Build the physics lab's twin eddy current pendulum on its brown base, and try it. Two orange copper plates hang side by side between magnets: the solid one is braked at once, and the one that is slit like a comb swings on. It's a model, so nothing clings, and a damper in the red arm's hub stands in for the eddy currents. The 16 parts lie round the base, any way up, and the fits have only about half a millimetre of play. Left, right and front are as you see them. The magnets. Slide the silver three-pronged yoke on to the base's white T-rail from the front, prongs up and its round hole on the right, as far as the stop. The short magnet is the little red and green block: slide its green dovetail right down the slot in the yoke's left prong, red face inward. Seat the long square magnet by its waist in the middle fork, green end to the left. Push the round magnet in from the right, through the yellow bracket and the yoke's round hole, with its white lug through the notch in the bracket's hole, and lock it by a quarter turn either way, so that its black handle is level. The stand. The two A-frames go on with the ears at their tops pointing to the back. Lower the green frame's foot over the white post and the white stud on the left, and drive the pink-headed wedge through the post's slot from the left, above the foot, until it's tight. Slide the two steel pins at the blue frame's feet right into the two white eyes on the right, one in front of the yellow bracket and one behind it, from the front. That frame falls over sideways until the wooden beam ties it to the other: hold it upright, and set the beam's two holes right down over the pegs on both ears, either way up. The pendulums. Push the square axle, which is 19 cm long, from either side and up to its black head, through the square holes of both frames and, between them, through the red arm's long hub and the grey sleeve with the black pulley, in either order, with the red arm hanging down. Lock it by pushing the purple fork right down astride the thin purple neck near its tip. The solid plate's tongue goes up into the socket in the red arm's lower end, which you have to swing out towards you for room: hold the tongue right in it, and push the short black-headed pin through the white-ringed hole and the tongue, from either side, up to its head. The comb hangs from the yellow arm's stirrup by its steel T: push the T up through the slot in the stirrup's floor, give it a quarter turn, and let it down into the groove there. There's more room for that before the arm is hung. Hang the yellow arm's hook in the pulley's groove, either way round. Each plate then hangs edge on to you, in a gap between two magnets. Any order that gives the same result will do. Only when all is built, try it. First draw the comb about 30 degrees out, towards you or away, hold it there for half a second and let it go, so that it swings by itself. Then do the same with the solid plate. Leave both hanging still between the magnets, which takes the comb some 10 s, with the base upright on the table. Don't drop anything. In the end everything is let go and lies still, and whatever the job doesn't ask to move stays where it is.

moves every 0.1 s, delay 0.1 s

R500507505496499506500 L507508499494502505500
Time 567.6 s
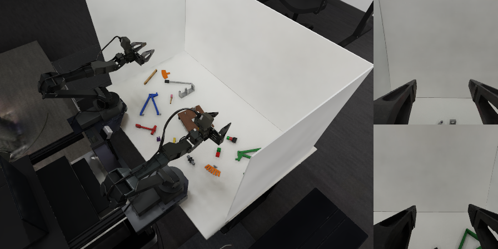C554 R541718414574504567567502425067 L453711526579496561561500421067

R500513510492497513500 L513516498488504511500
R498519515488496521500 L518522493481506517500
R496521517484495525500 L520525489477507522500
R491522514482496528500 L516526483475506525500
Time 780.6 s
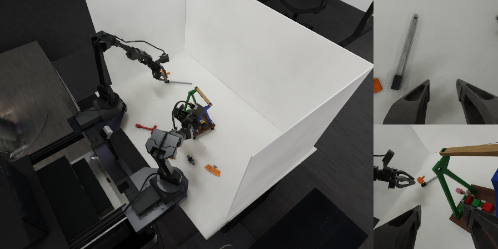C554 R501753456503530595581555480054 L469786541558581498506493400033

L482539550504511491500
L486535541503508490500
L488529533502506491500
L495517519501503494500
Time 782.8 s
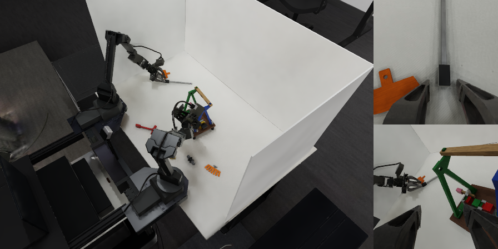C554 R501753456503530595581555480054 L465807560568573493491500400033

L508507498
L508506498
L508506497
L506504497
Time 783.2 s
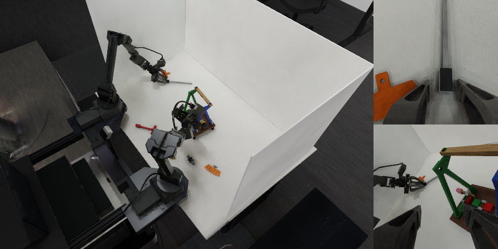C554 R501753456503530595581555480054 L467809560568573494491500400033

L505502498
L503502497
L502502497
L502502496
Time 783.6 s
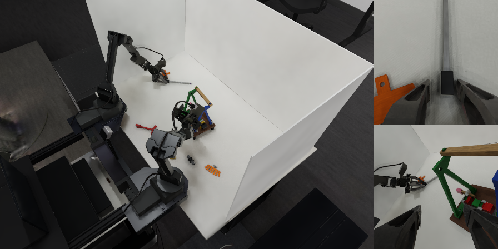C554 R501753456503530595581555480054 L468809560568573494491500400033

L502502496
L501502497
L501501497
L501501497
L501501497
L501501498
L501501498
L501501498
L500501498
L500501497
L500501498
L500501498
L500501498
L500501498
L500501498
L500501498
L500501498
L500501497
L500501495
L500501496499500501467
L499501496499500501467
L498501498499500501480
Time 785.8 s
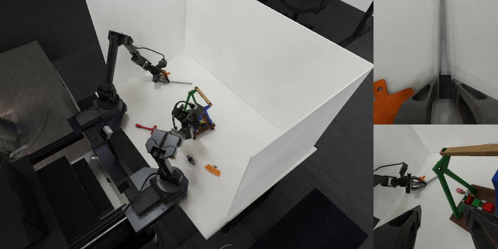C554 R501753456503530595581555480054 L469809559568573493490501401018

L496501499499499500486
L496501499499499500486
L496501499499499500486
L497495499
L498488499
L498476500
L499465502
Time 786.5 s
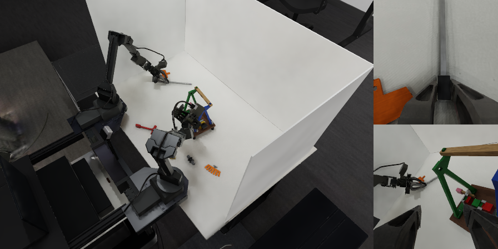C554 R501753456503530595581555480054 L469809558567574492489499401015

L501469504
L501480504
L501489504
L501490504
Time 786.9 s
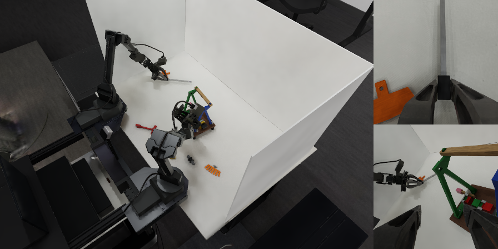C554 R501753456503530595581555480054 L468803557567574492489499401015

L501491504
L501493505
L500496504
L500497503
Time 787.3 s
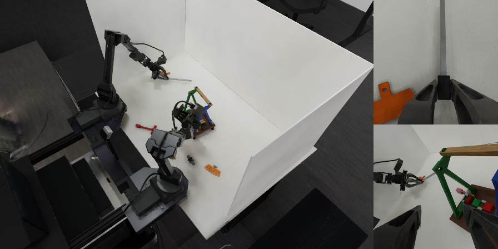C554 R501753456503530595581555480054 L469801558567573492489499401015

L500498502
hold
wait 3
L504492495500506500490
L507485489501511500490
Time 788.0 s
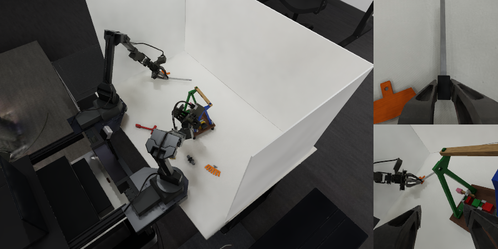C554 R501753456503530595581555480054 L468800558568573492489499401015

L510472480501520499490
L513464473501526498490
L517457466500531498490
L519454463500534498490
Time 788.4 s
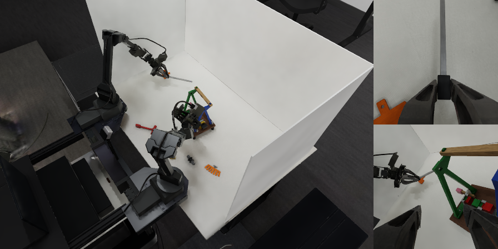C554 R501753456503530595581555480054 L471790552565572477467499405015

L519453462500535499490
L518452462500535500490
L516452464501532501490
L515452465501530501490
